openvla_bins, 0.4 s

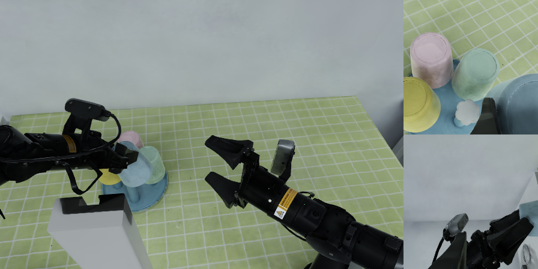R 22 50 533, -80 -43 41, 1 68 74, 99. L -164 35 598, 43 5 90, 87 23 -43, 58. Camera 727, 0 -65 -76

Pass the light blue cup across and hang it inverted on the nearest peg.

128 128 128 128 128 128 254 115 130 152 124 114 157 115
